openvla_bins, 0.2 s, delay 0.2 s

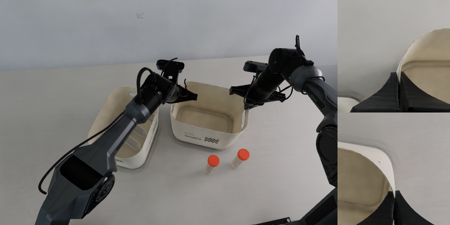R 261 -25 706, -7 44 89, 99 15 1, 3. L 23 -62 735, 21 -1 98, 96 19 -20, 3. Camera 733, 0 -52 -85

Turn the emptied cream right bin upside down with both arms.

128 121 119 133 128 125 0 128 124 120 129 128 126 2
